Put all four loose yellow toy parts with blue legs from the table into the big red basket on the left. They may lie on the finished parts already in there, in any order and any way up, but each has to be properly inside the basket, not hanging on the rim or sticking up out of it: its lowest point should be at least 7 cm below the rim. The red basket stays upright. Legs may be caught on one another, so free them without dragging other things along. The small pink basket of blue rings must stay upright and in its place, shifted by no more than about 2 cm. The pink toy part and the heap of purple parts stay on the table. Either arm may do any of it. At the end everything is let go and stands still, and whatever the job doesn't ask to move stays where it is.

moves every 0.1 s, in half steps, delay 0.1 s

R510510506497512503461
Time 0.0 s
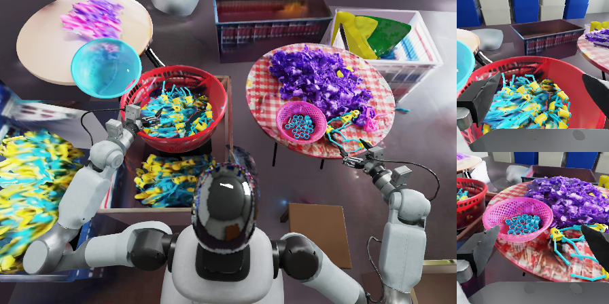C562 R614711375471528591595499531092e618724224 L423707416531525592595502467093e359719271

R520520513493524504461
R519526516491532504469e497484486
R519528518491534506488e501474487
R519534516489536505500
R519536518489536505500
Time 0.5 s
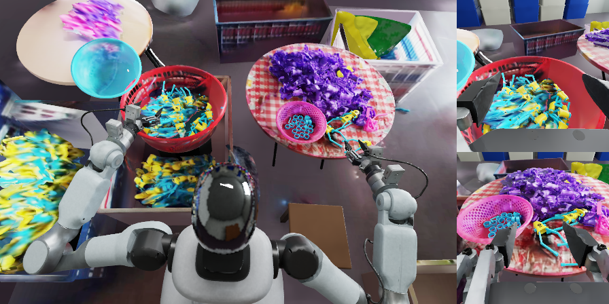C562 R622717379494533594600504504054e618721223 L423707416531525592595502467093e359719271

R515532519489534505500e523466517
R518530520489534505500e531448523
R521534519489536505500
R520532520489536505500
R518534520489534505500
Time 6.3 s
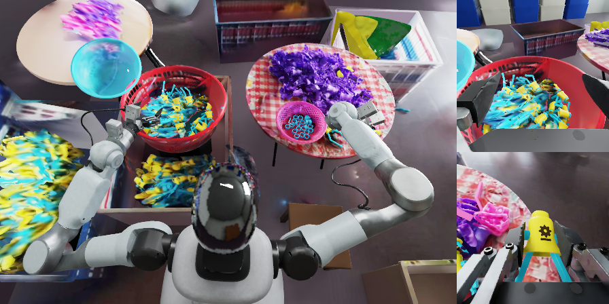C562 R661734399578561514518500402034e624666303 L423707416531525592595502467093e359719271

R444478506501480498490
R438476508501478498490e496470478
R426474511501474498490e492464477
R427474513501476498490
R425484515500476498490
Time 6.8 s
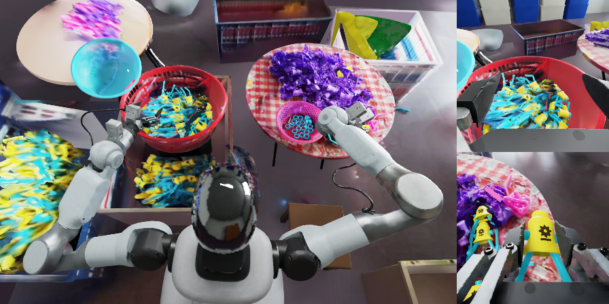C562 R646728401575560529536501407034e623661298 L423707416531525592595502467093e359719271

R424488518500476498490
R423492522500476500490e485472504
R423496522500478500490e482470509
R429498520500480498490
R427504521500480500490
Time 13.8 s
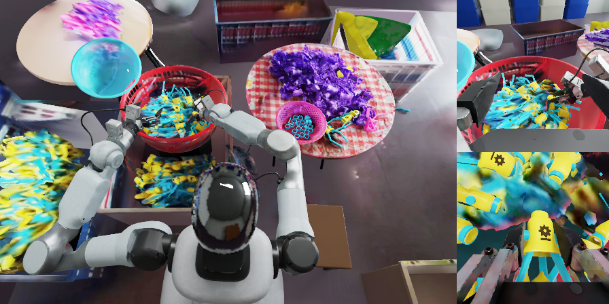C562 R456783458454571553575499566034e552700358 L423707416531525592595502467093e359719271

R496504501500500500518
R498502499500500500507
hold
hold
hold
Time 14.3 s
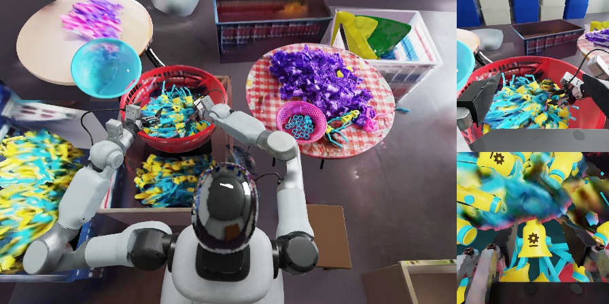C562 R455784458454571553575499566053e553701357 L423707416531525592595502467093e359719271

R519468493
R537438484502502501500
R555408482505502503500
R554400470
R558396469505498503500
R557394471505500503500
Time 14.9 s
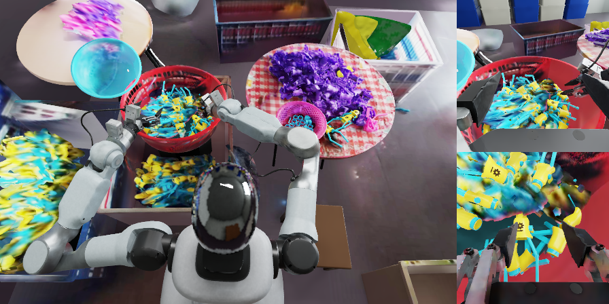C562 R468766455454570555576498565053e568690355 L423707416531525592595502467093e359719271

R557400467505500503500
R556396469e566422460
R566402468505500503500e566418452
R575408472506500500500
R575440472
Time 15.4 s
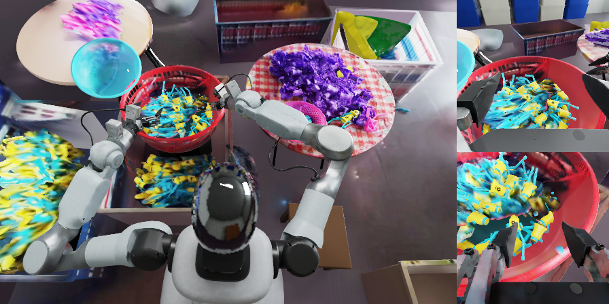C562 R484741448453566558576497564053e586674346 L423707416531525592595502467093e359719271

R566462475502500500500
R564474477500502500500e542458454
R540484486e519456468
R545488489
R557498481500502500500
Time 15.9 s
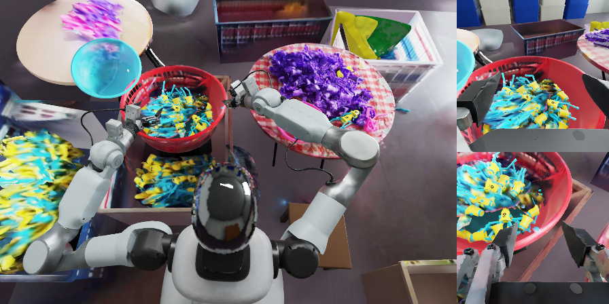C562 R499732443453566559577497564053e598665335 L423707416531525592595502467093e359719271

R576496482
R571498480500502502500e537480453
R571500480500502502500e534476454
R574502481500504500500
R572502483
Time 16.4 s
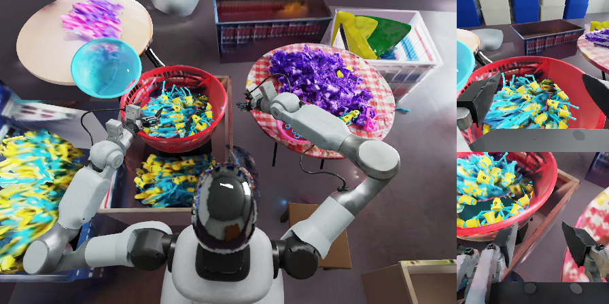C562 R516732439454565561578498562053e608663325 L423707416531525592595502467093e359719271

R572502482500502500500
R574502481500504500500
R572500482e529490453
R569500480500504500500e525488452
R572500483
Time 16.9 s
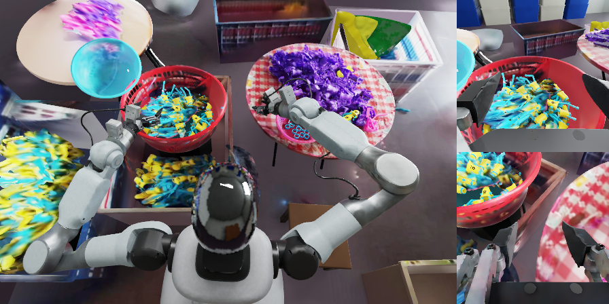C562 R534732435455565562580498560053e617664314 L423707416531525592595502467093e359719271

R572502482
R574500481500504502500
R574500483
R570500482e520500456
R572500483500504500500e516498457
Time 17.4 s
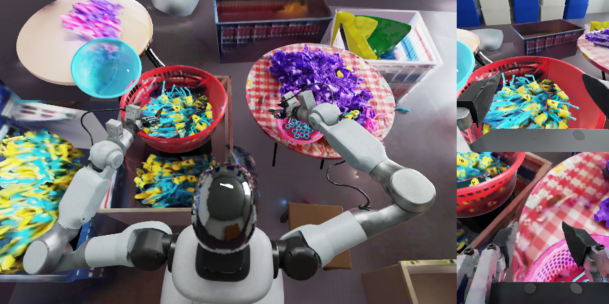C562 R552732430456564563581498558053e624666302 L423707416531525592595502467093e359719271

R577498486
R577500484500504502500
R577500484
R577498484500506502500
R575498485e511506462
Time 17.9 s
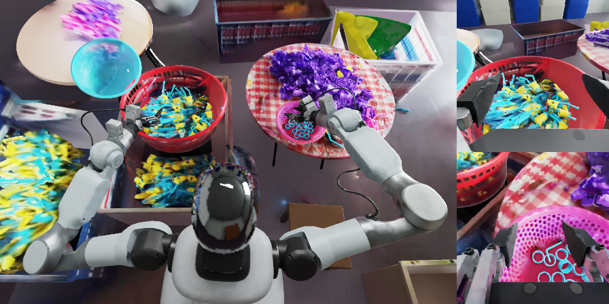C562 R570732425457564564583498556053e628669292 L423707416531525592595502467093e359719271

R575498485e509504465
R577498486500504500500
R579498486500506500500
R577498484
R577498486502504501500
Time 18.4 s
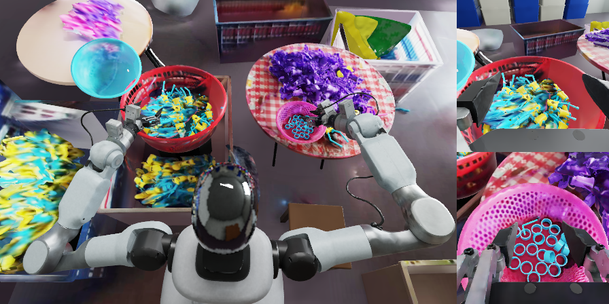C562 R586732422459564565584499554053e631672284 L423707416531525592595502467093e359719271

R577502486502506501500
R577504484e506510476
R575504485500504502500e503506481
R578514488500506500495
R573528487500506502495
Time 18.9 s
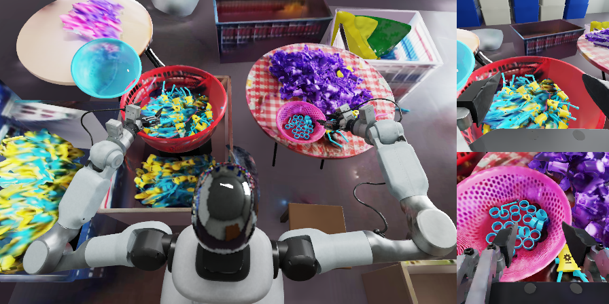C562 R605733417460563567585499552052e633676277 L423707416531525592595502467093e359719271

R567532487
R544522493
R530528496500504500500
R524534496
R527542493
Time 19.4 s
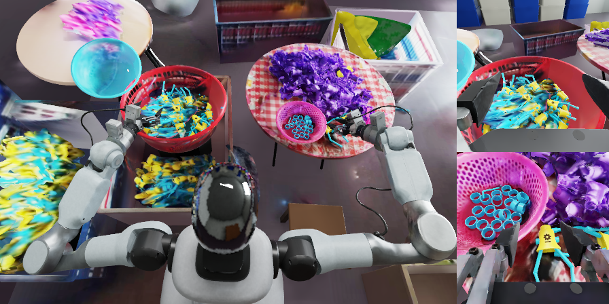C562 R617739415461562568587499550048e634680275 L423707416531525592595502467093e359719271

R524534496
R518526497500502500500
R514522497
R512518497
R508512498
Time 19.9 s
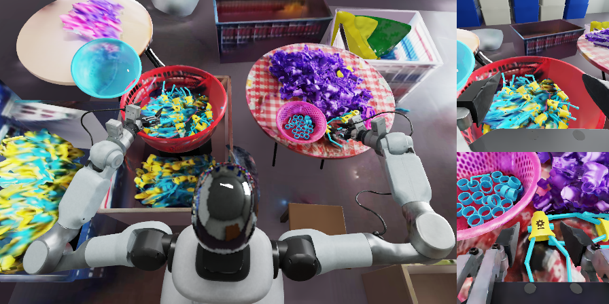C562 R621745415462562569587499549048e635681275 L423707416531525592595502467093e359719271

R506510499
R504512499
R506516500
R506516500500502500500
R506510499
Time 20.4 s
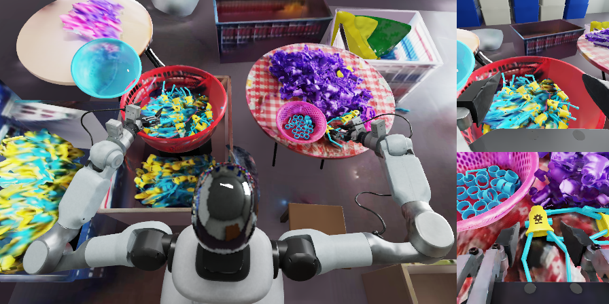C562 R622749414462562569587499549048e635682276 L423707416531525592595502467093e359719271

R501506498
hold
hold
hold
R489516513500496500500
R480530528500490500500
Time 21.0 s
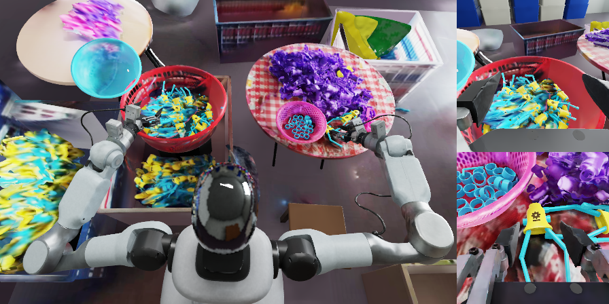C562 R622750415462562569587499549048e634682277 L423707416531525592595502467093e359719271

R480538534498492499500
R485540537
R485532531
R488526524
R495512514500500500460
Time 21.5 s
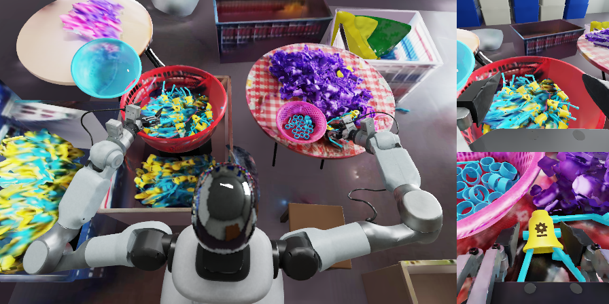C562 R617758422459562567585500552048e631677289 L423707416531525592595502467093e359719271

R500502506500500500460
R503496503502500501462
R500498502502500501462
R500498502500500500462
R514486492
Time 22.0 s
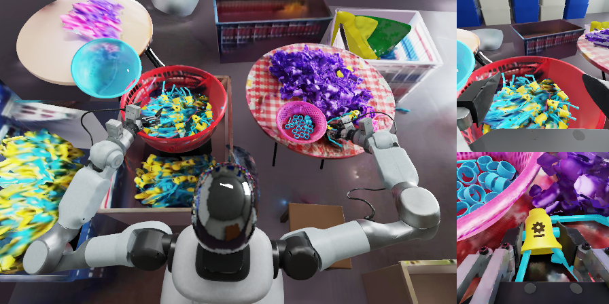C562 R617759423459562567585499553039e631677291 L423707416531525592595502467093e359719271

R528472482
R535444483
R526422487
R512396499
R505388503
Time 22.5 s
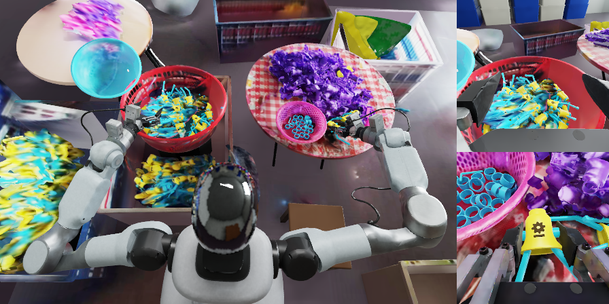C562 R621747420459563566585500553039e632676286 L423707416531525592595502467093e359719271

R503428503
R503472503e502506493
Re503512495
hold
hold
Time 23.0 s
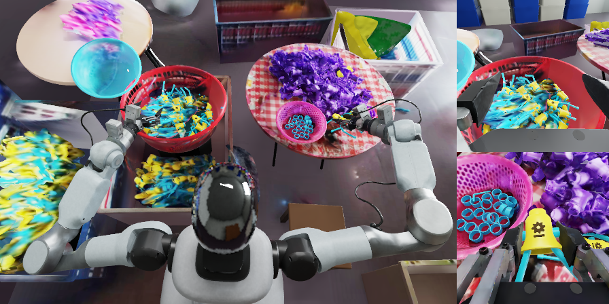C562 R622736420459562567585499552039e632675283 L423707416531525592595502467093e359719271

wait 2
R471494501501496498490
R441488503505492495490
R436484502505492497490
R435486502505492497490
R431488503505492495490
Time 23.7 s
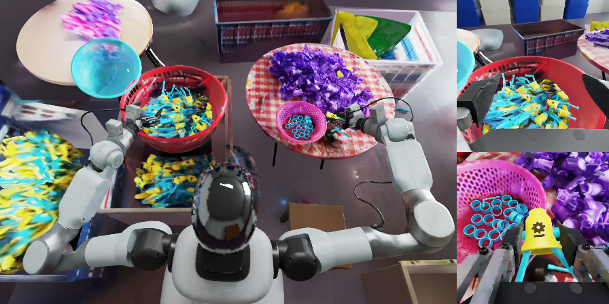C562 R613734421459561567583496555039e632674282 L423707416531525592595502467093e359719271

R419486505505488495490
R417488505503488495490
R417492507503490495490
R417498505501490496490
R418504503499488496490
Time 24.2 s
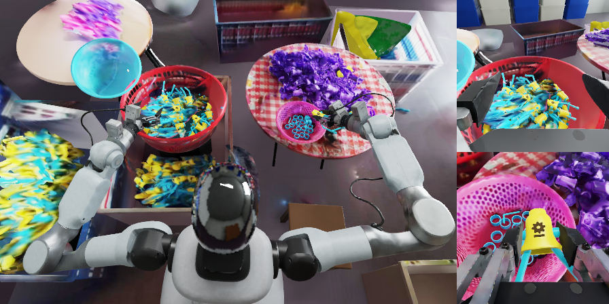C562 R596732422457561566579490561039e631672284 L423707416531525592595502467093e359719271

R419506505499488496490e493492522
R421506506501490498490e494494524
R419506505501490498490
R418506503501490496490
R419506505501490496490
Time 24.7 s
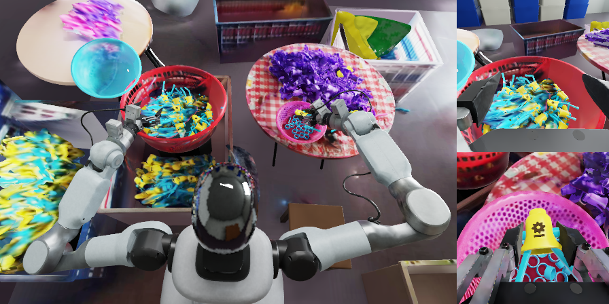C562 R577733424453563563573487567039e629669290 L423707416531525592595502467093e359719271

R419508505499490496490
R420510504499490496490
R420508504501488498490
R420508504501488498490
R420508504499490496490
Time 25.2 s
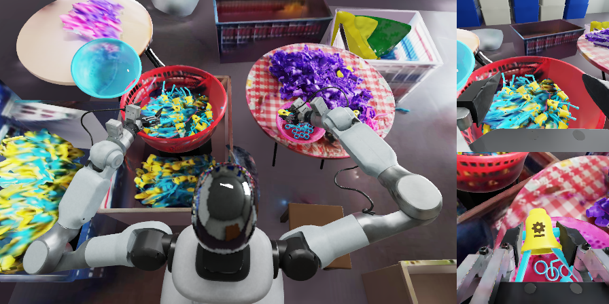C562 R559735426451564559567485573039e624664299 L423707416531525592595502467093e359719271

R419506505501490496490
R420508504501490496490e479498540
R420510504500490498490e479500540
R420508504500490498490
R420506504501490496490
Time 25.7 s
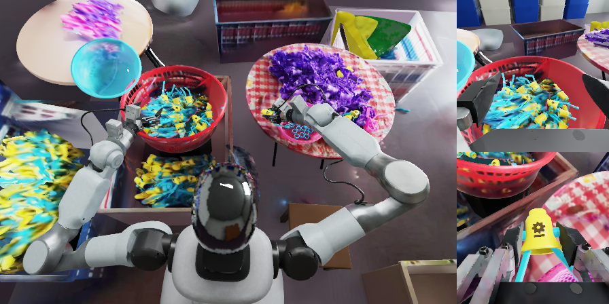C562 R540737427448566555560482578039e619661309 L423707416531525592595502467093e359719271

R423506505501490496490
R423508505501490496490
R423508507501492498490
R423506507501492498490
R423506505501490496490
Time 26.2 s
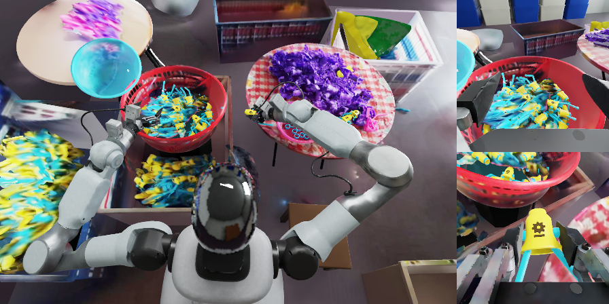C562 R522740429447567551553480582039e610659319 L423707416531525592595502467093e359719271

R423504507501490496490
R423506507500490498490e462506543
R426508509500492498490e461510541
R426508509501492496490
R423504507501490496490
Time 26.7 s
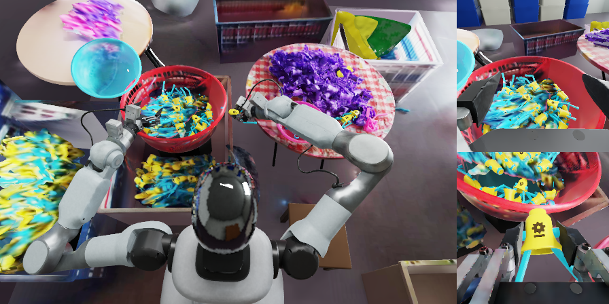C562 R503742431445569547546478586039e600658330 L423707416531525592595502467093e359719271

R423504507501490498490
R426506509501492498490
R425506507501492496490
R425506507499492496490
R425506507500492498490
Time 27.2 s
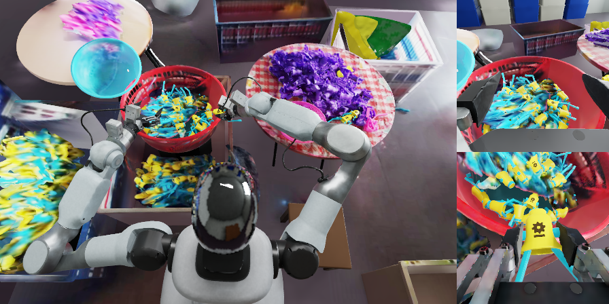C562 R485743432444571543538476589039e587658339 L423707416531525592595502467093e359719271

R426506509501492498490
R425506507501492498490
R426510509501490496490e446526532
R426516509499490496490e446532532
R426516511500492498490
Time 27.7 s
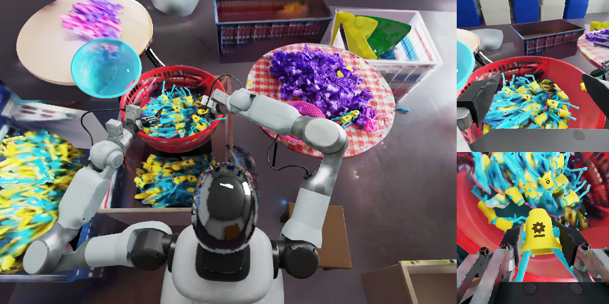C562 R467746434443572539530474592039e573661346 L423707416531525592595502467093e359719271

R433528511501492498490
R441540511501492496490
R445548510499492496490
R457556511497496497490e461558525
R472564511e473568523
